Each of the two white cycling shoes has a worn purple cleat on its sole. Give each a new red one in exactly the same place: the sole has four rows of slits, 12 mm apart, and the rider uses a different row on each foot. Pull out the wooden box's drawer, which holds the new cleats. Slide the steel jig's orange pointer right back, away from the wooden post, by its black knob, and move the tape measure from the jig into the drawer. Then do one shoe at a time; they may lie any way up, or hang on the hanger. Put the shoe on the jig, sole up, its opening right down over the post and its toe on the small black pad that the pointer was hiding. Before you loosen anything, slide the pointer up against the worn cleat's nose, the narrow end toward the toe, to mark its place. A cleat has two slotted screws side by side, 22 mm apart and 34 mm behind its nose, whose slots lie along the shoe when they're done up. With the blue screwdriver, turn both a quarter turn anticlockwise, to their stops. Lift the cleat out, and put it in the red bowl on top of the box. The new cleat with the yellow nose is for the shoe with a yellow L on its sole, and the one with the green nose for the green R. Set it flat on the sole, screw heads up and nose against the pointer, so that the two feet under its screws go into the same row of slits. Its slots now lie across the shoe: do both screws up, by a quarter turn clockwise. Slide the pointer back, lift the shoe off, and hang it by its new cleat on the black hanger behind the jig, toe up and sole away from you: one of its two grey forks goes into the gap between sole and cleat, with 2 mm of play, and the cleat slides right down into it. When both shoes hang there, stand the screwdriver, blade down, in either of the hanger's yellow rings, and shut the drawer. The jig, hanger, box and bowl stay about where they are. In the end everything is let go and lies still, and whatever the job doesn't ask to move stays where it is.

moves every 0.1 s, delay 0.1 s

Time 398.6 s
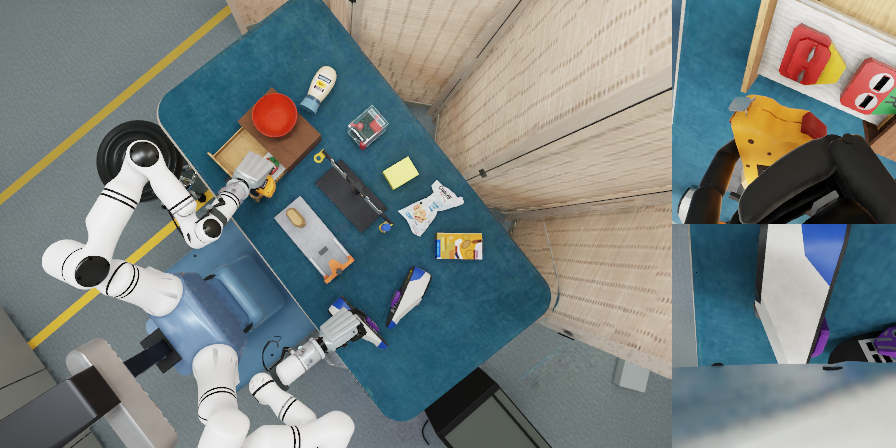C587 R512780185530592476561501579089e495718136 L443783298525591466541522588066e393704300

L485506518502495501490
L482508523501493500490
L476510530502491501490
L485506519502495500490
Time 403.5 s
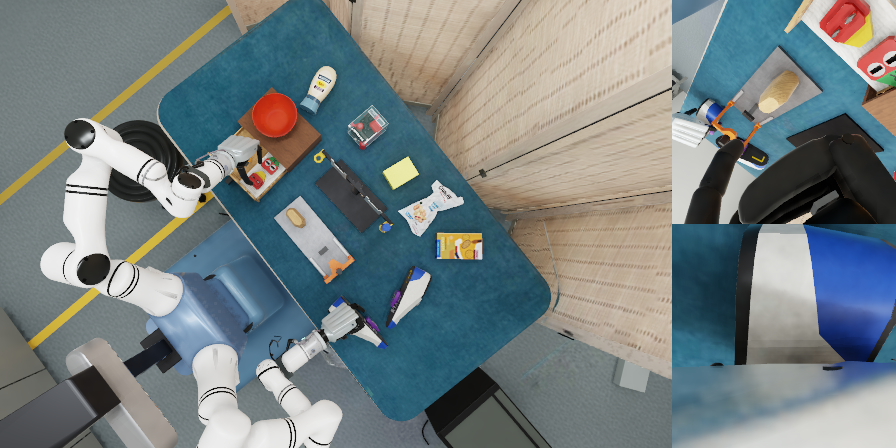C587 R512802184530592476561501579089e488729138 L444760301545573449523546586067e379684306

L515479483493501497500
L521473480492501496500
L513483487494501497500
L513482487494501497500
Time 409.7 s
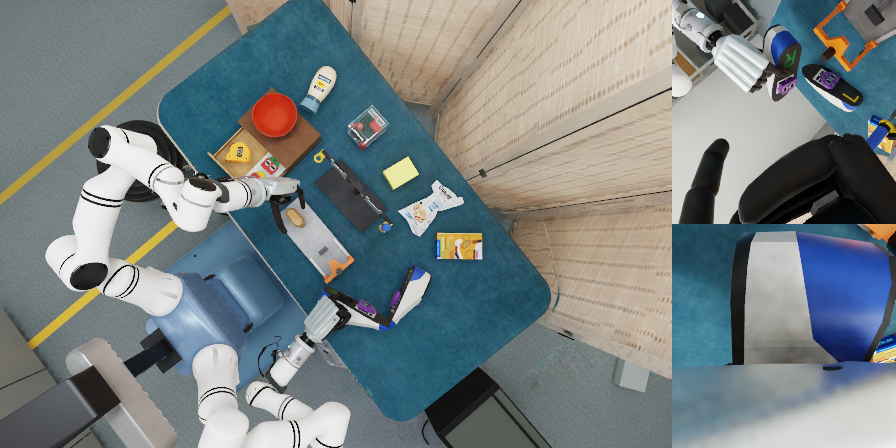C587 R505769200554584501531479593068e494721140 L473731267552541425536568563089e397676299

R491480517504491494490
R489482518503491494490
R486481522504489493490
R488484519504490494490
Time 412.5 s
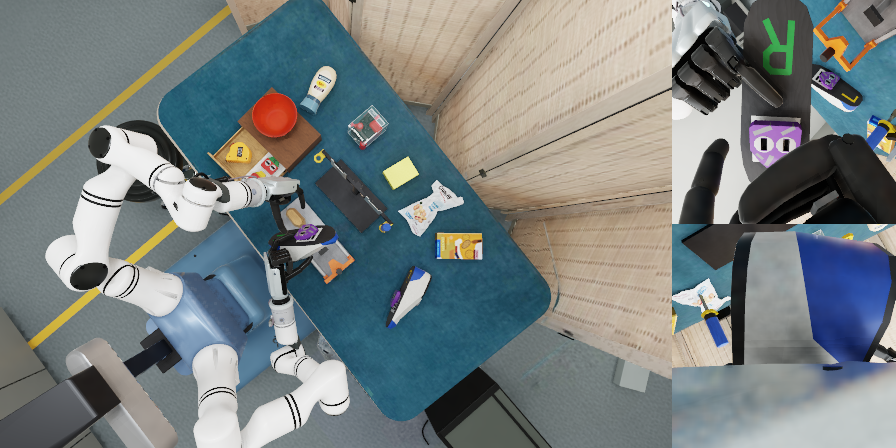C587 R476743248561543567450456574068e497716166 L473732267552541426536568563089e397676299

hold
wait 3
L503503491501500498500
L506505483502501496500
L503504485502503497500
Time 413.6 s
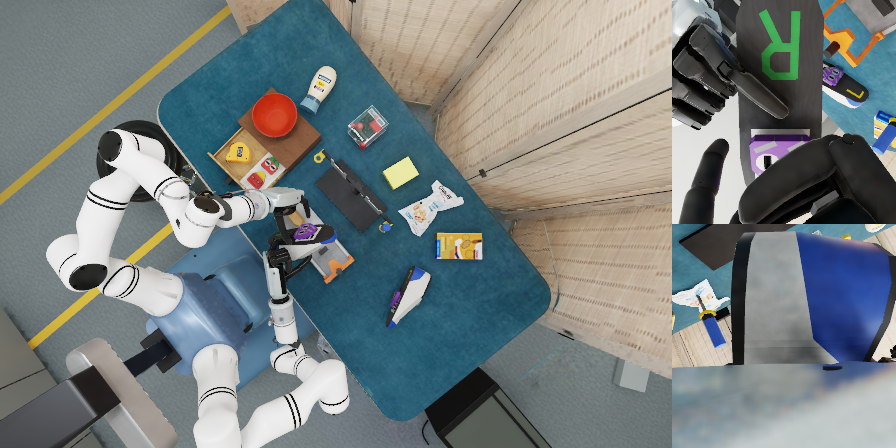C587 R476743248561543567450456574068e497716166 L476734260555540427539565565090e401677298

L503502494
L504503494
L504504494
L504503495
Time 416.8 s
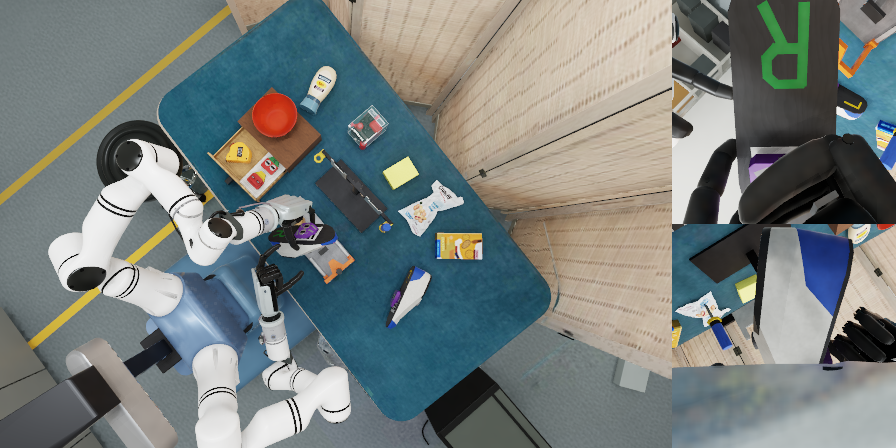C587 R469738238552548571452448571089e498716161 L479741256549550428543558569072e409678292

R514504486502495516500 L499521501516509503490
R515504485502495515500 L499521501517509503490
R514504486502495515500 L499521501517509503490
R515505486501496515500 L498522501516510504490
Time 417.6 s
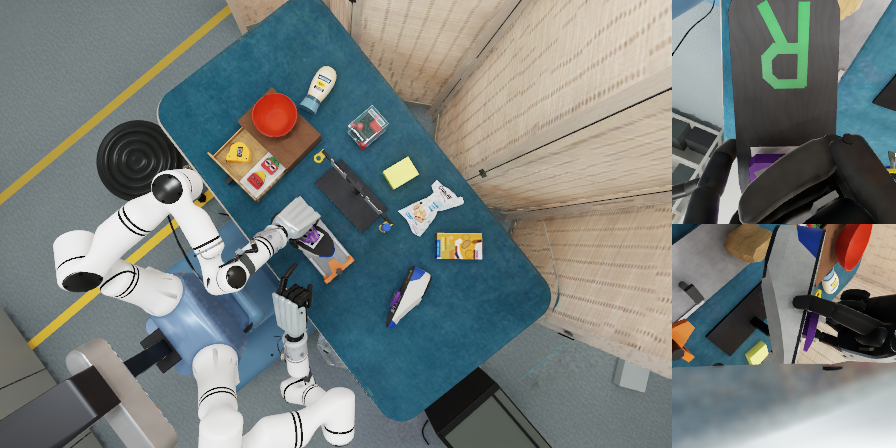C587 R478742228513561579475425562089e500713150 L478758256526582449560528575072e423682279

R516510491495503514500 L499520503516508503490
R517511492494504514500e501493482 L499520503517509503490
R517512493492506514500e502491481 L499520503517509503490
R518512494491507513500 L499521502517509503490
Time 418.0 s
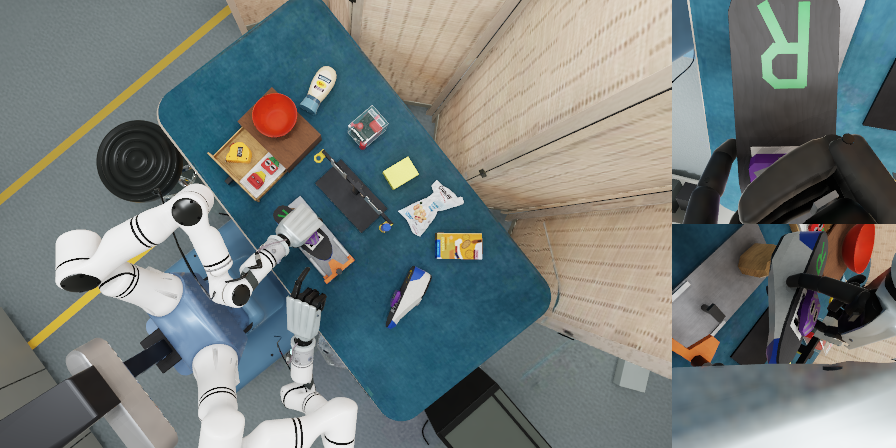C587 R484745224502567575494426567089e500711146 L478766257518592466569513571072e428687269

R516513495490508513500 L499520503517509503490
R517514496488509513500 L499520502517509503490
R516514497488509514500 L500511502510505501490
R516513497488509513500 L500503502504501500490
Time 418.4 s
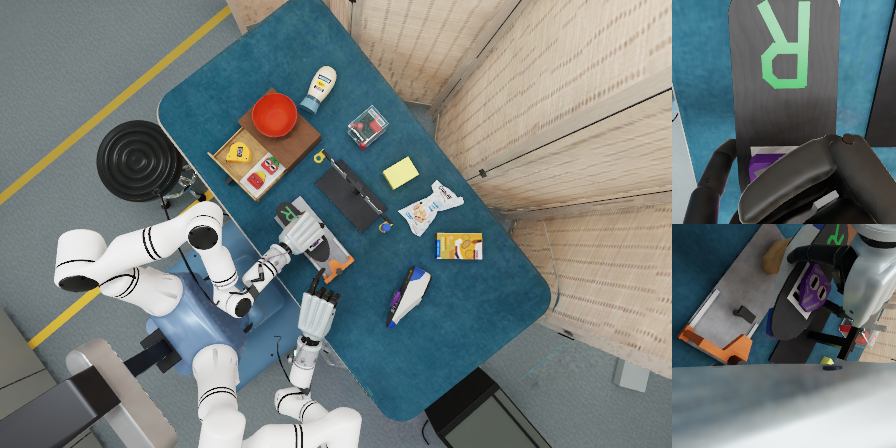C587 R491751223496576565516437576089e501706143 L477774257511598484577502564072e432693260

R515514497488508513500 L501498503
R515514497488508513500
R516513497488509512500
R516513497488509513500
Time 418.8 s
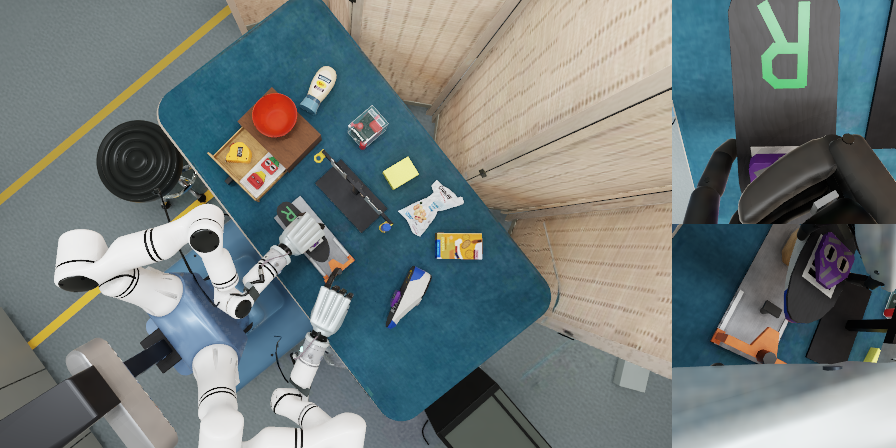C587 R497756221488584553536454581089e503698144 L478774257511598486577500564072e432694259

R515513497489508513500
R516513496488508512500
R514511497489508511500
R512509498491507510500
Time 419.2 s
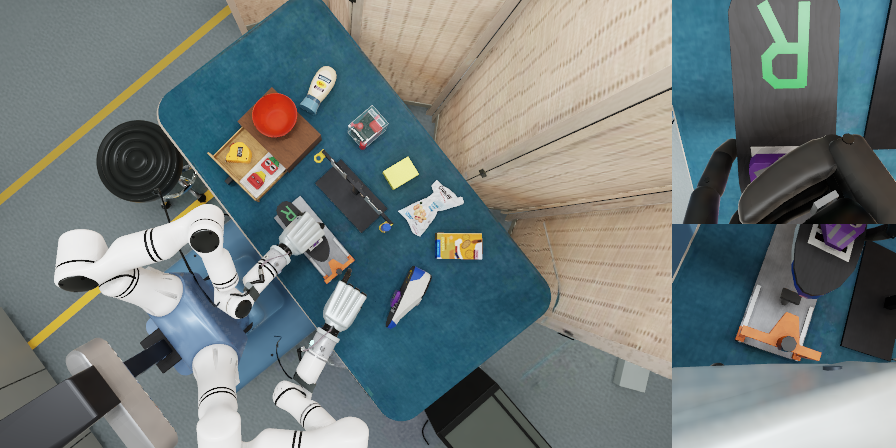C587 R503762220477588541553476581089e504687147 L477774257511598487577500564072e432694259

R509507498493505508500
R506504498495502504500
R504503499496502503500
R505505499496503504500
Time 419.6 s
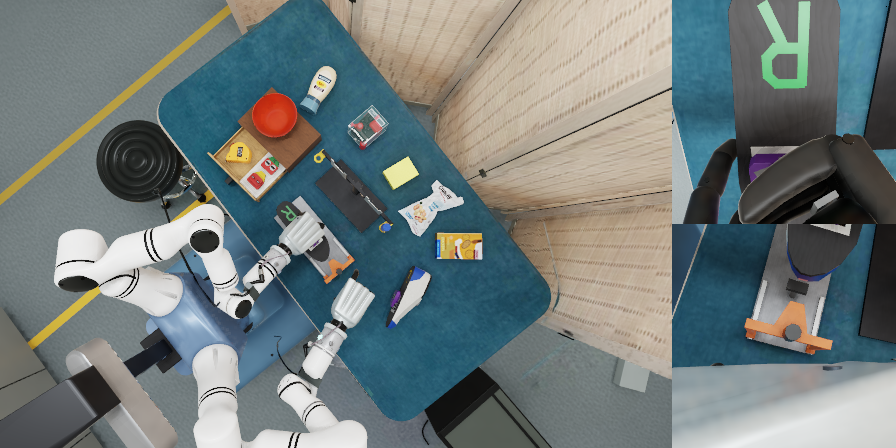C587 R506764219471589536560488579089e504679149 L477774257511598487577500564072e432694259

R506505499496503505500
R507505498496503505500
R508504498495503504500
R506504499496503503500
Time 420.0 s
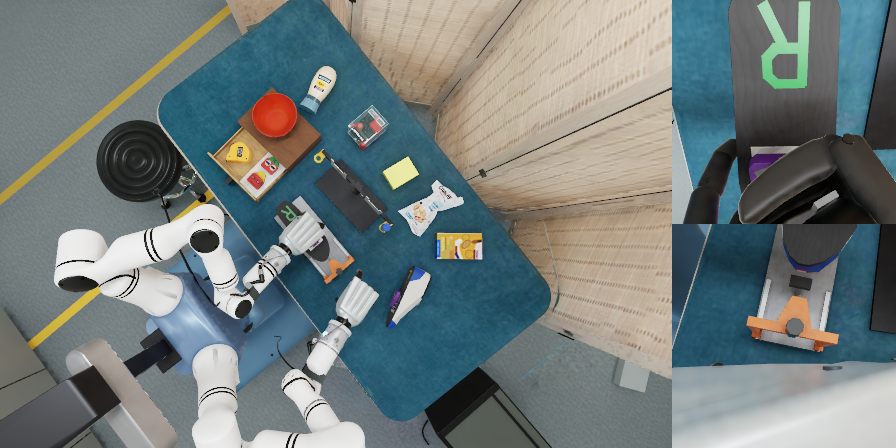C587 R508767219466588532564497577089e503675151 L477774257511599487577500564072e432694259

R504501500
R502501499
hold
hold
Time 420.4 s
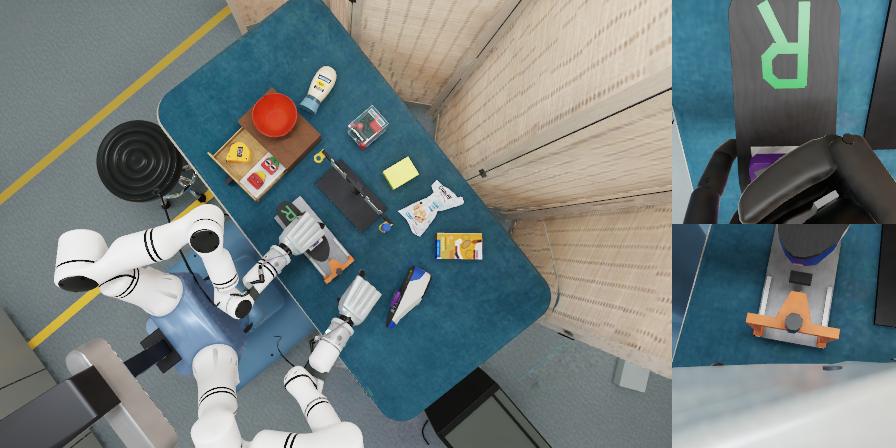C587 R509767219465588531565500576089e503673152 L477774257511599487577500564072e432694258

L500507499501502500490
L500514498503503500490
L500521498
L500523499
L500523500
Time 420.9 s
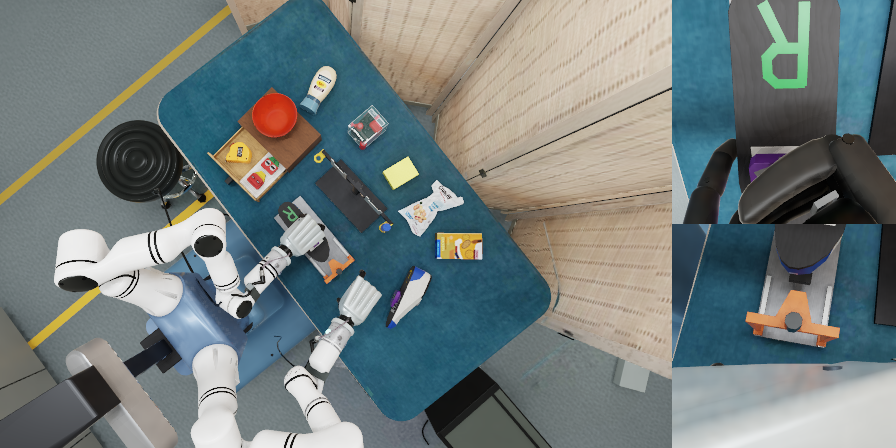C587 R509767219465588531565500576089e503673152 L478780257511599489578498562072e432698256

L499521500
L499516501
L499513501
L499511501
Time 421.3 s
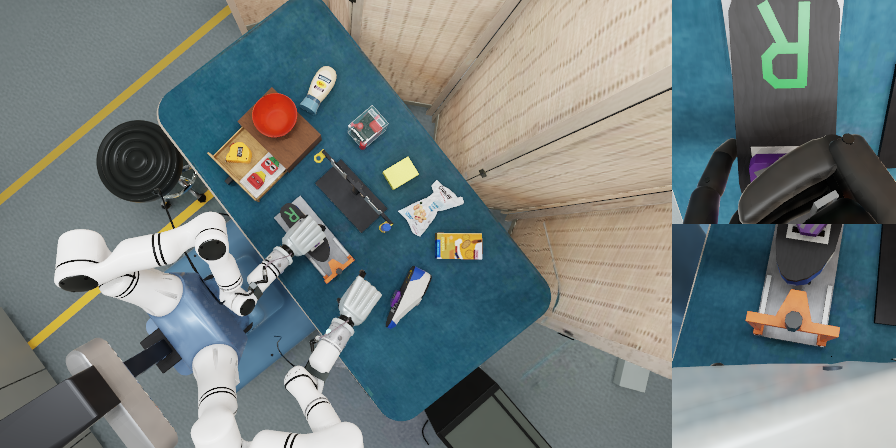C587 R509767219465588531566500576089e503673152 L478787257511599489579498562072e432704254

L499510500
L499509500e501501494
L499505500e502498494
L499505500
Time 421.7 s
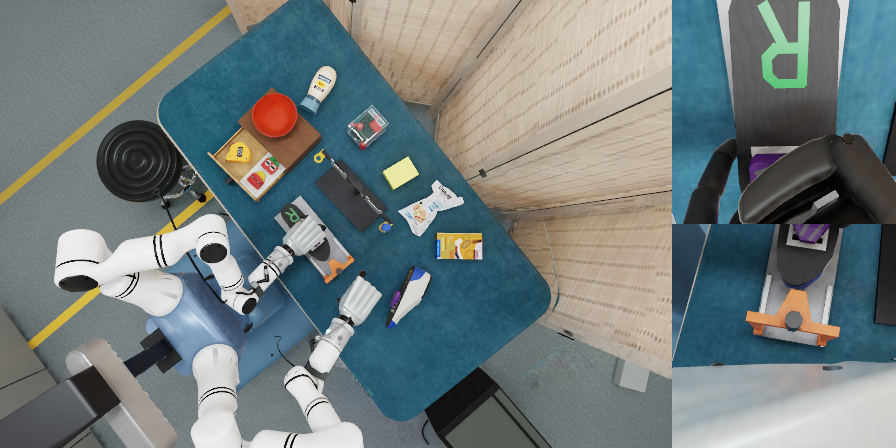C587 R509767219465588531566500576089e503673152 L478791257511599489578498562072e431706253

L499507501
L499508500
L499505500
L499504500
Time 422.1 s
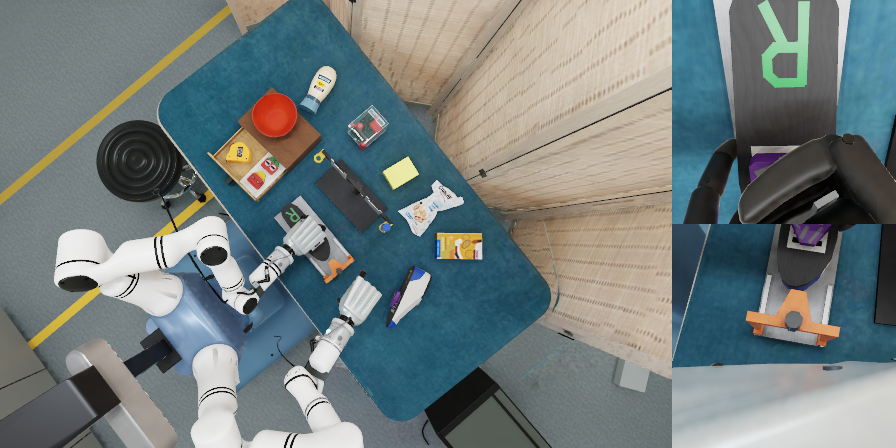C587 R509767219465588531566500576089e503673152 L478792257511599490578497562072e431706252

L499504500
L499504500
L498503500
L498503500
L498504499
L498504499
L498503500
L498503500
L498504499
L498504499
L498503500
L498503500
R500500500500500500460 L498503500499500501521
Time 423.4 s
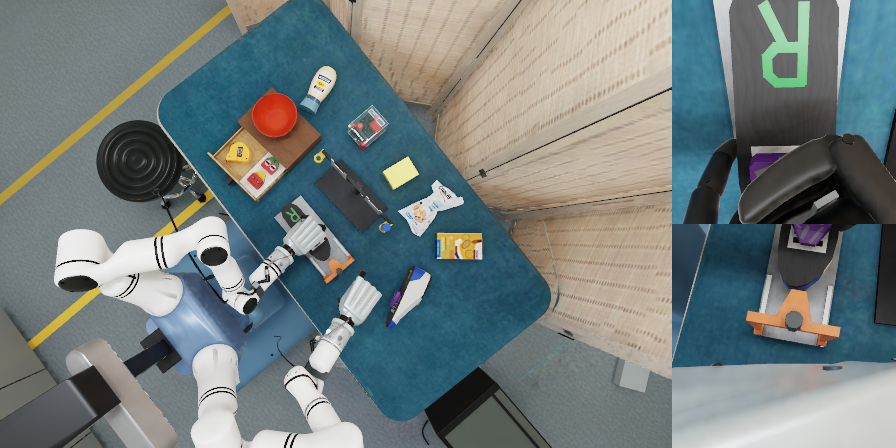C587 R509767219465588531566500576089e503673152 L478792257512599490578497562072e431706252

R500500500500500500460 L498503500499500501521
R492509509500500500477 L497490502499500500516
R485519517 L495475504498500500505
R479522522 L496469506
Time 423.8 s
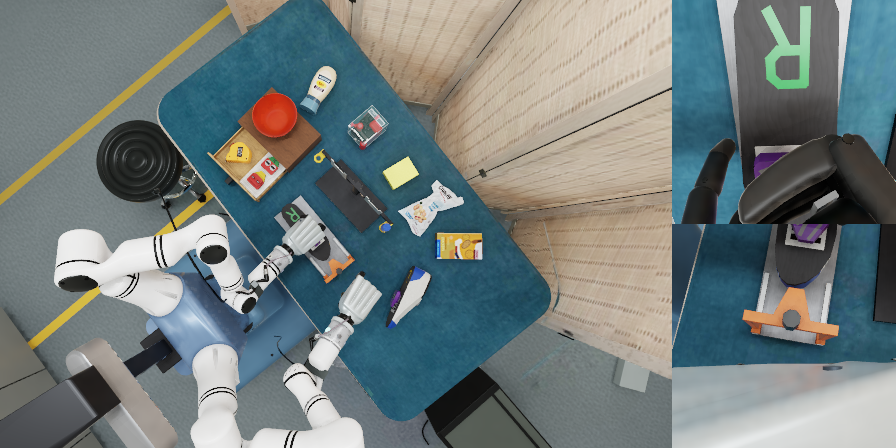C587 R509769220466589531566500575051e503676155 L477790258511599489579498561081e431704254

R482521518 L489479515495501498500
R486520515 L481488523492502497500
R488519513 L477491529493502498500
R492516508 L479492528493502498500
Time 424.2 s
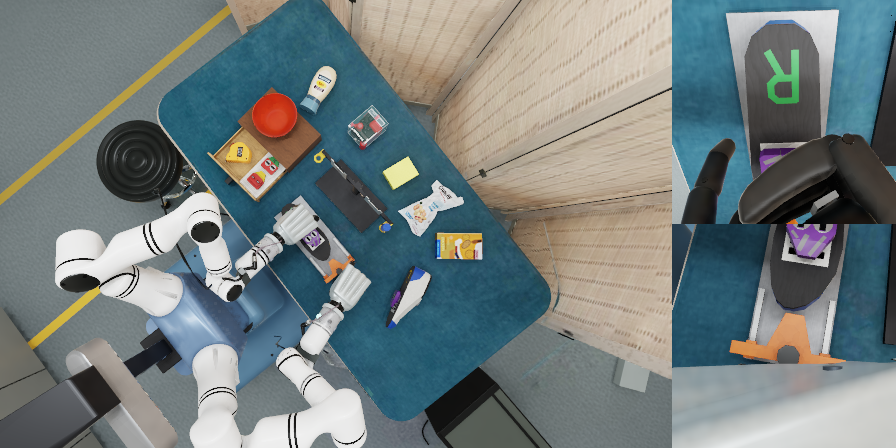C587 R503778227465589531566500575050e504687162 L472782265515597481580500561081e429695266

R496515504 L478493528492503498500
R499515501 L477493529492503498500
R499510500 L476493529492502498500
R498504500 L477493528492502497500
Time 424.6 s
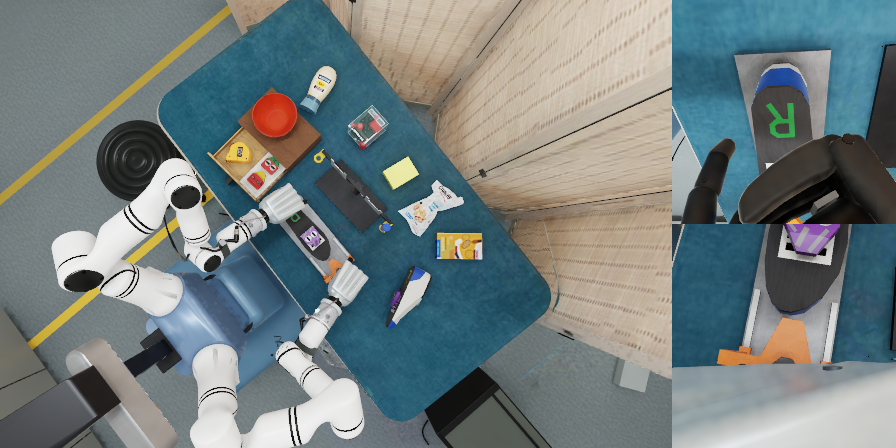C587 R502783228465588531566500575050e503693165 L464778276517594470582503557081e420688283

R498500501 L478494526493502498500
R498500500 L485496517496502499500
R498500500 L488497513496501499500
L489497511495501499500
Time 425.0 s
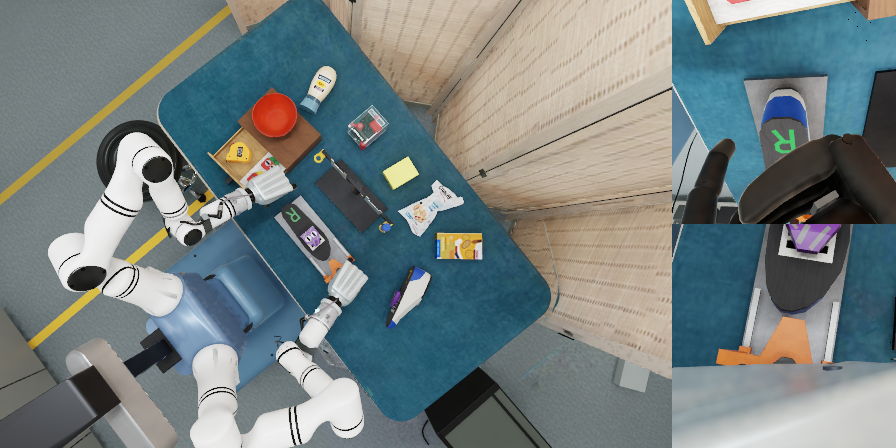C587 R502784228465588531566500575050e503694165 L458776286520590462583505555081e407681294

L488497514496501499500
L491498510497501499500
L492499507498501500500
L494499505498501500500
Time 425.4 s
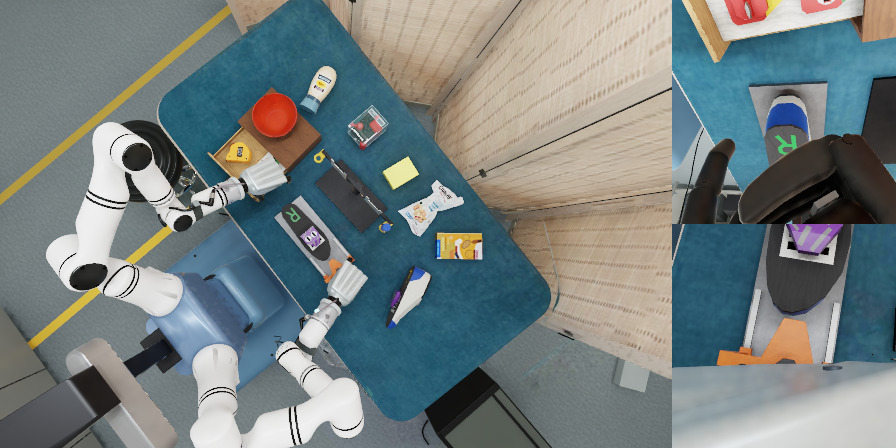C587 R502784228465588531566500575050e503694164 L454774291521588458584506554081e399677298

L494499505498500500500
L494499506498500500500
L495498506498501499500
L495499506
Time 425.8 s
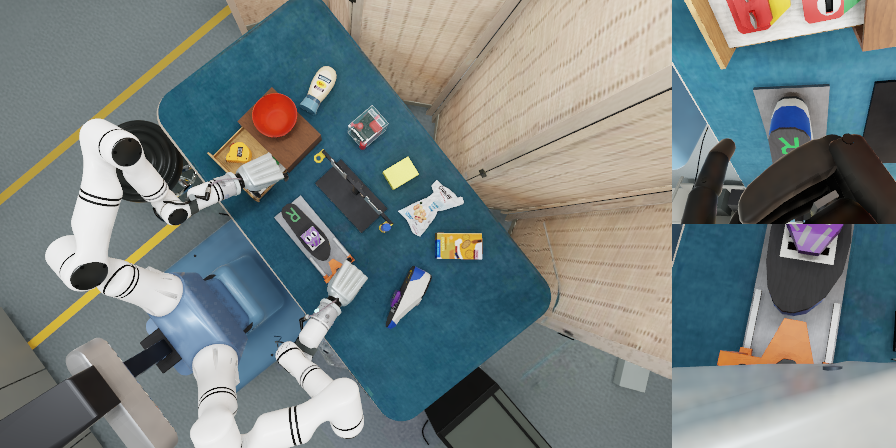C587 R502784228465588531566500575050e503694164 L452774293521587455585507553081e395675300

L496500504
hold
hold
hold
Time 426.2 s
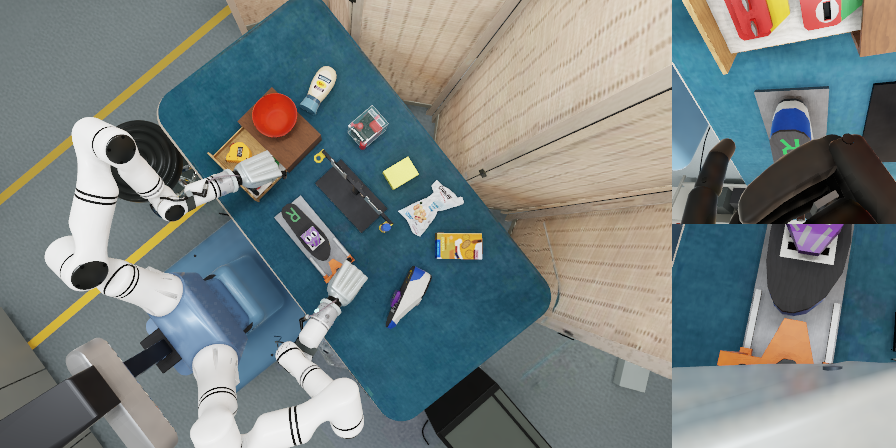C587 R502784228465588531566500575050e503694164 L451774294521587455585507552081e393674301

R500500500500500500460
R500500500500500500460
R500500500500500500481
R500500501500500500486
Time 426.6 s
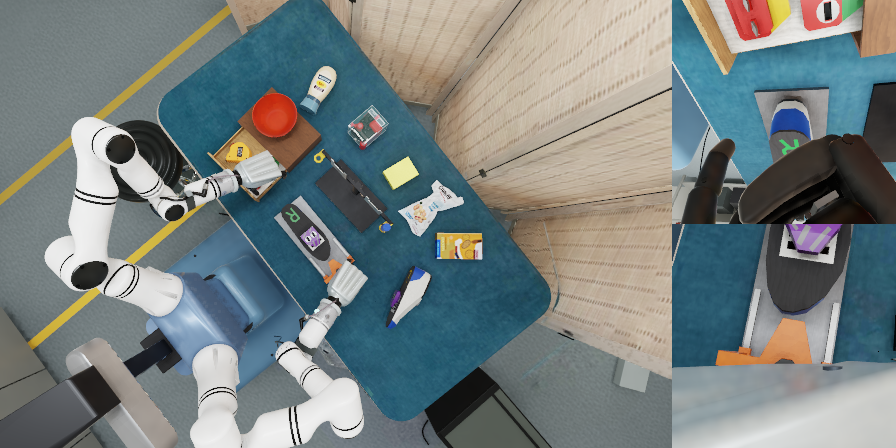C587 R502784228465588531566500575018e503694165 L451774294521587455585507552081e393674301

R500500501500500500486
R500500501500500500486
R493500509
R486500517
R484500519
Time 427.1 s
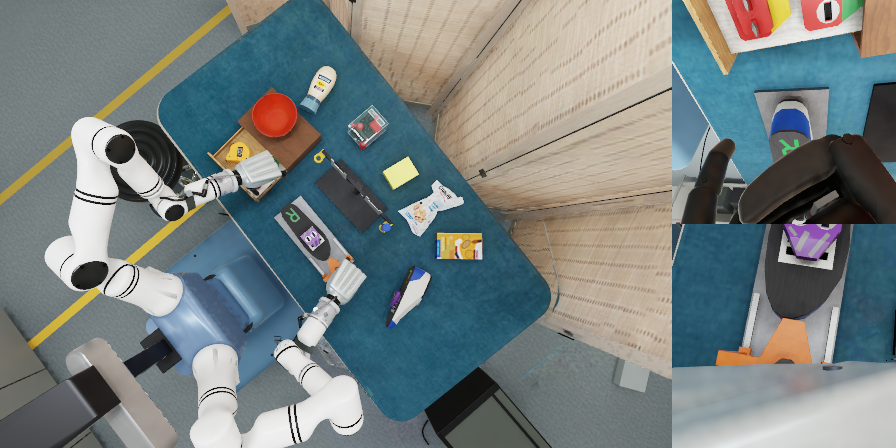C587 R500784230465588531566500575018e503695166 L451774294521587455585507552081e393674301

R486500516
R488500514
R493500508
R494500506
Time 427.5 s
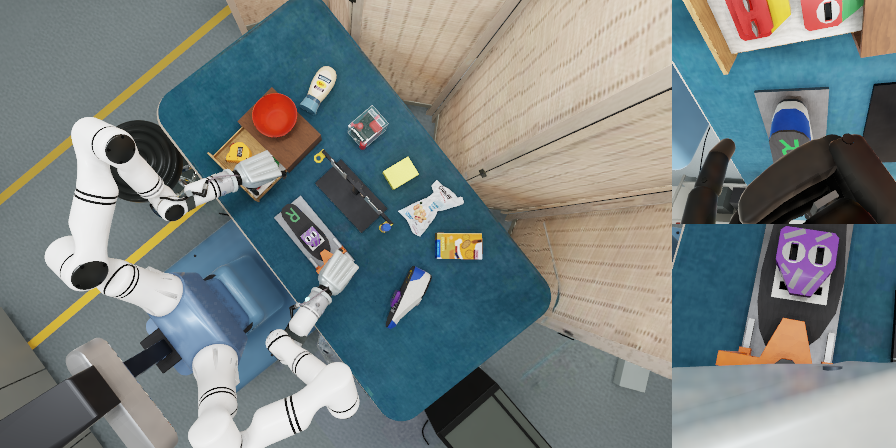C587 R495784236465588531566500575018e501698172 L451774294521587455585507552081e393674301

R494500507
R494500507
R494500507
R495500506
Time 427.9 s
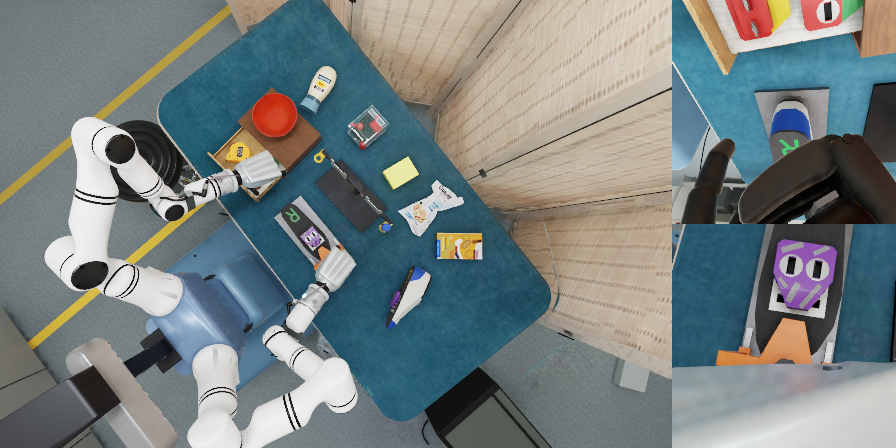C587 R493784238465588531566500575018e500699175 L451774294521587455585507552081e393674301

R495500506
R495500506
R496500504
R498500502
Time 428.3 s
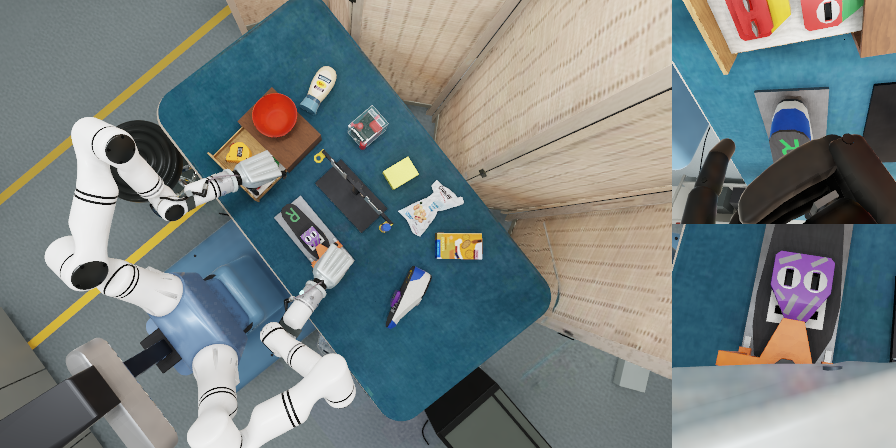C587 R492784240465589531566500575018e499699177 L451774294521587455585507552081e393674301

R498500502
R498500502
R498500502
R498500502
R498500502
R498500502
R498500502
R498500502
R498500502
R498500502
R498500502
R498500502
R498500502500499501530
R498500502500499501530
R506482505499500500520
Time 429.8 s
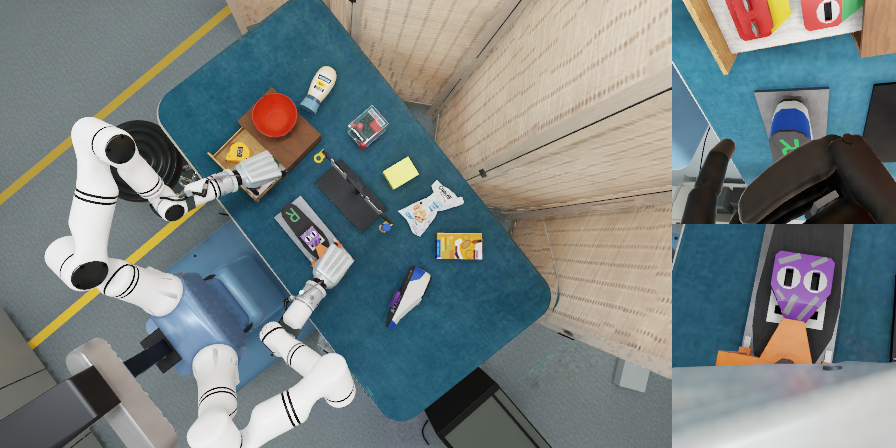C587 R491784241464588530565500576026e499698177 L451774294521587455585507552081e393674301

R519463506498501498506
R534457514498501496500
R543464517496502495500
R549466519495502494500
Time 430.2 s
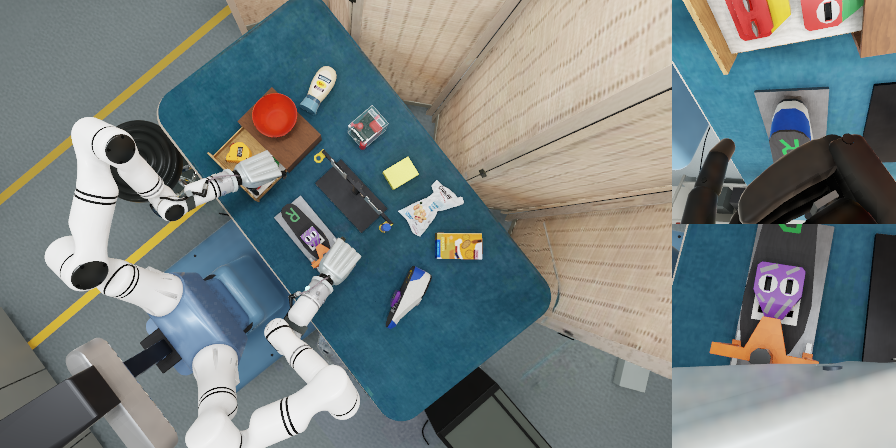C587 R499773244467591526566502575035e500685176 L451774294521587455585507552081e393674301

R549465520496502494500
R544473519496503494500
R538481517496503495500
R532487515496502496500
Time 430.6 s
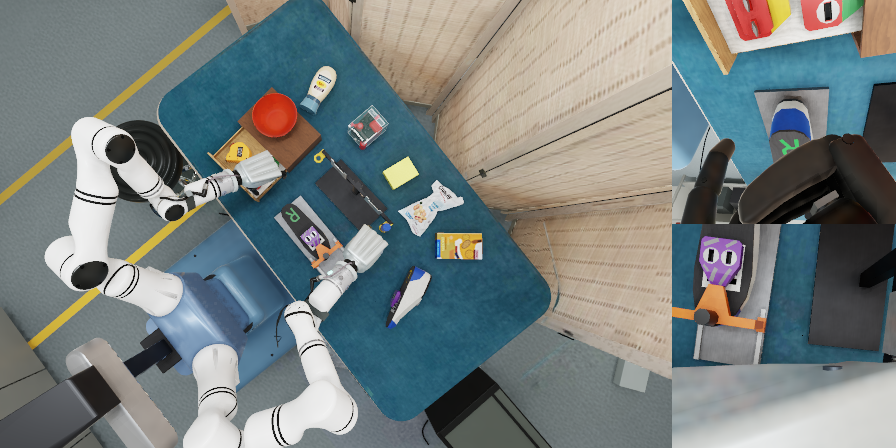C587 R517762251475595520568502574035e497671177 L451774294521587455585507552082e393674301

R533493516495503494500
R533499517494503493500
R527503517494503494500
R519503512496502496500
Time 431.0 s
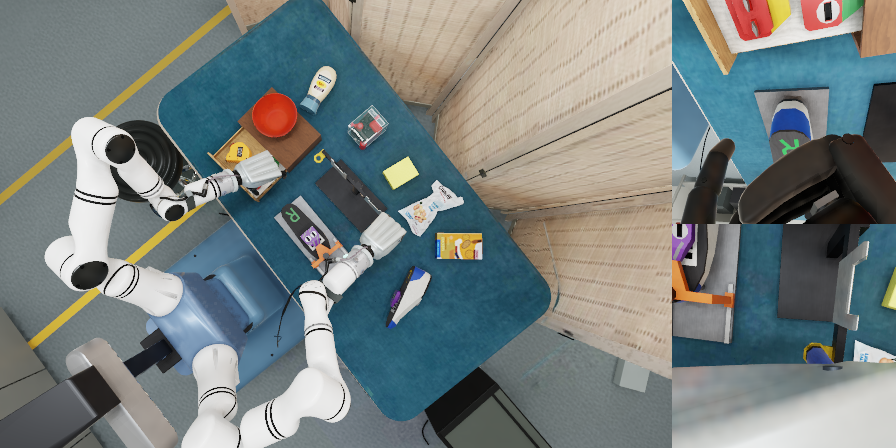C587 R530760257484598512570503571035e494670183 L451774294521587455585507552082e393674301

R512508508498501498500
R509513505498501499500
R507514503498501499500
R505508502
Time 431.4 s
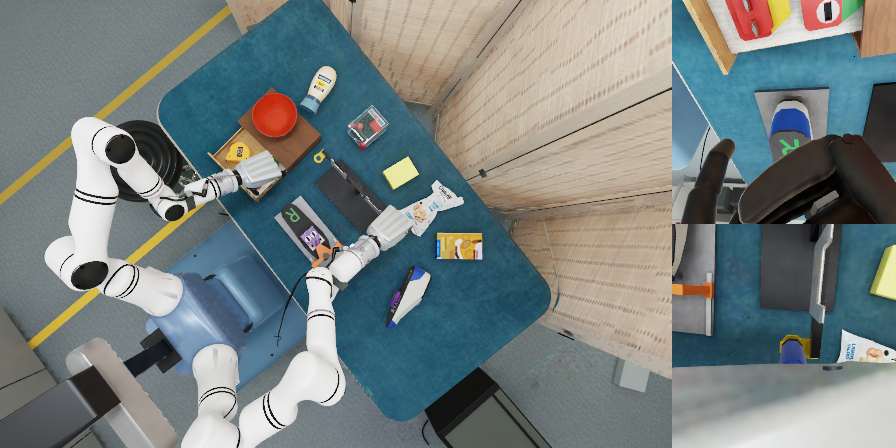C587 R535763260487599509571503570035e492674188 L451774294521587455585507552082e393674301

R503507500
R502507499
R501509498
R502508498
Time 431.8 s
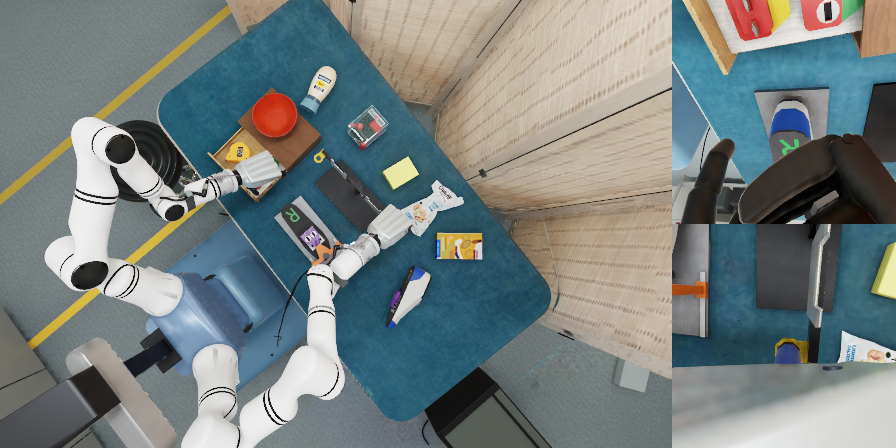C587 R535766261488599508571503570035e492677189 L451774294521587455585507552082e393674301

R503508498
R503507498
R502505498
R502502499
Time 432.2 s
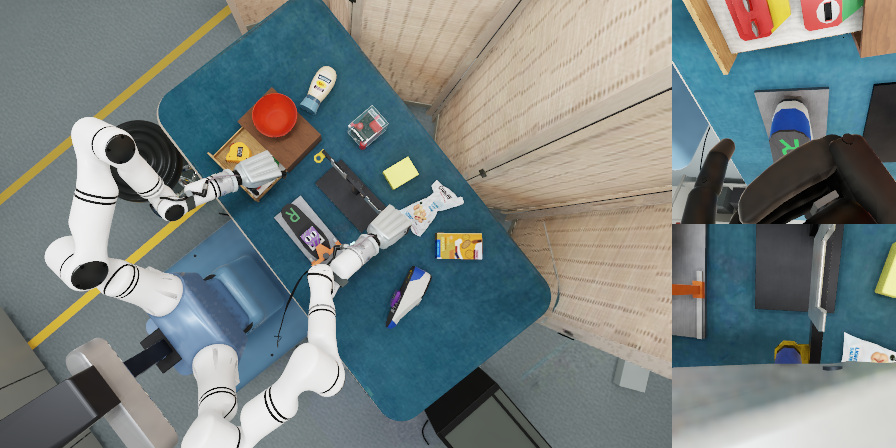C587 R535769261487599508571503570036e492679190 L451774294521587455585507552082e393674301

R502500499
R502500499
R502500498
R502500498
R502500499
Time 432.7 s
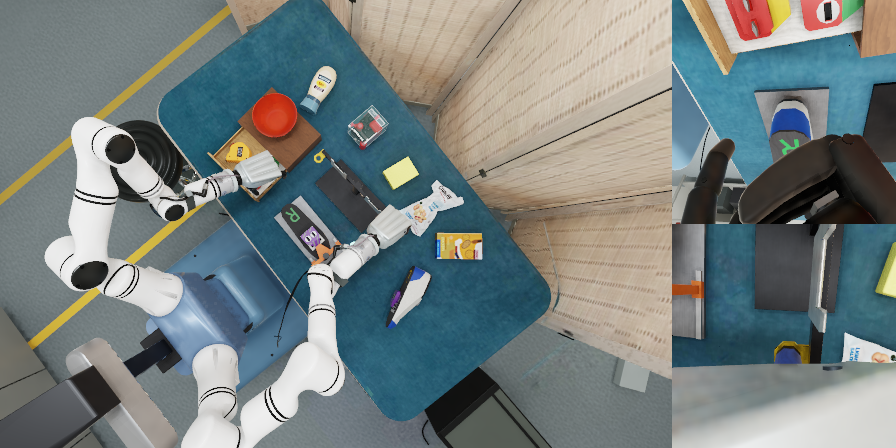C587 R535769261488599508571503570036e492680190 L451774294521587455585507552082e393674301

hold
hold
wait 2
R500500500500500500460
R500500500500500500460
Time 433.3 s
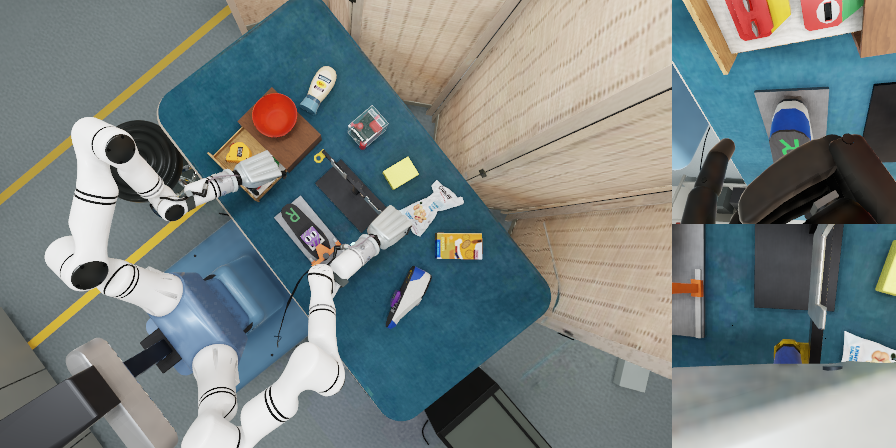C587 R536769261488599508572503570028e492680190 L451774294521587455585507552082e393674301

R500500500500500500484
R500500500500500500484
R500500500500500500484
R500486500
R500473500
R501464501
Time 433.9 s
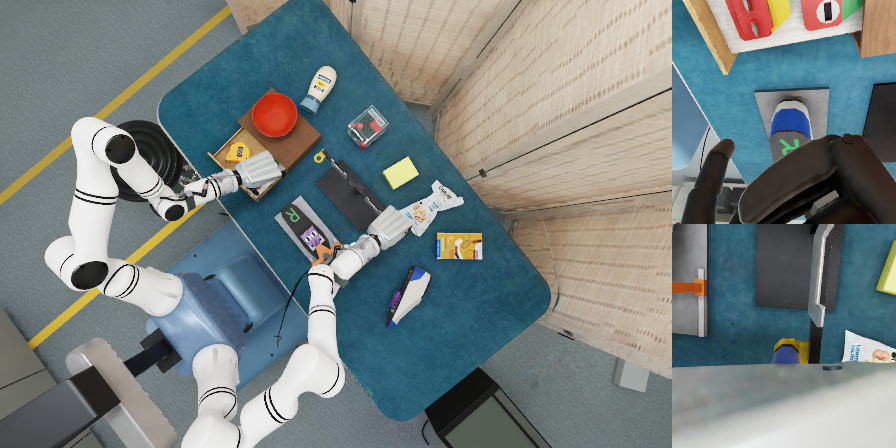C587 R536767260488599508572504570021e492677189 L451774294521587455585507552082e393674301

R500464502
R499474498503500504490
R499483493507500508490
R499494488508500510490
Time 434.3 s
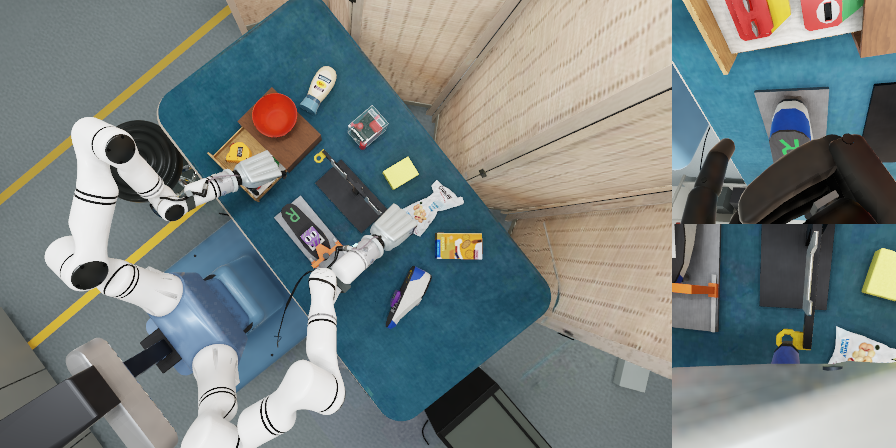C587 R536755260484598511572504570021e492668185 L451774294521587455585507552082e393674301

R500498488507500509490
R499500490506499509490
R499499495503499505490
R500499495503500504490
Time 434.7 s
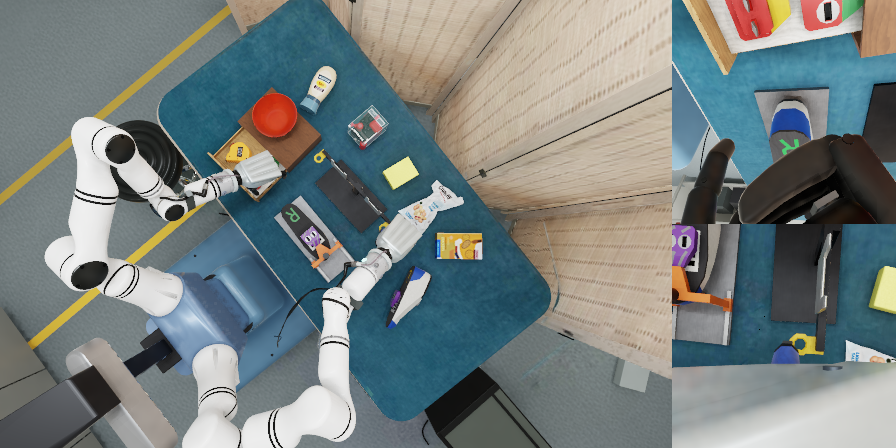C587 R536754256473594520571506570021e497667175 L451774294521587455585507552082e393674301

R498499495505499506490
R500500492505500507490
R500499492505500507490
R498499496503499504490
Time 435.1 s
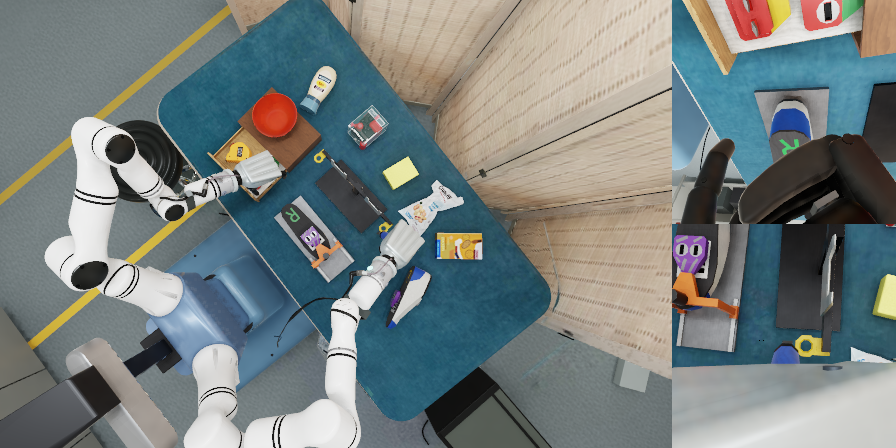C587 R536754253465590526571507570021e499668169 L451774294521587455585507552082e393674301

hold
R498499502
R499499501
hold
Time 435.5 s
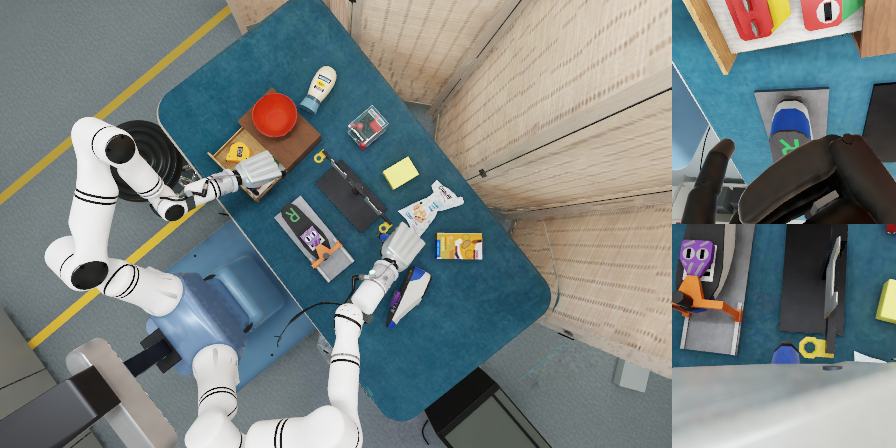C587 R536754252463589527570508571021e499668167 L451774294521587455585507552082e393674301

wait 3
R500501505496507497490
R500501510492513494490
R497501514491514492490
R499502513491515492490
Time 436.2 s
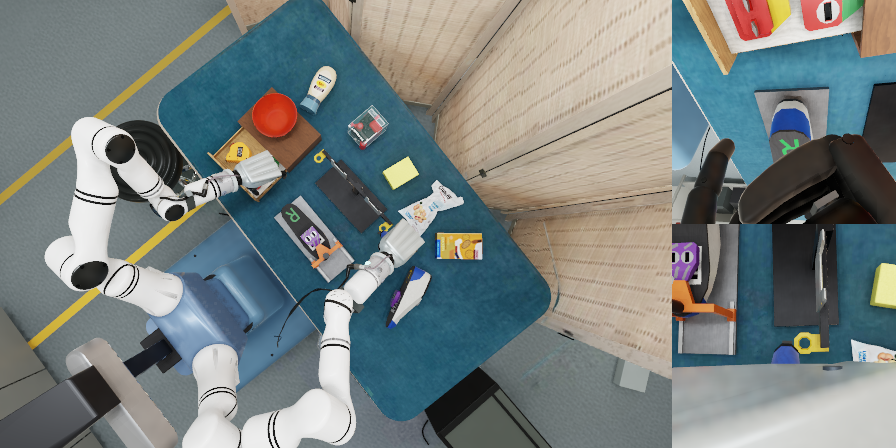C587 R536754255471592525578508562021e495666177 L451774294521587455585507552082e393674301

R500503512491516492490
R499503514491516492490
R499505511493512494490
R498507509495510496490
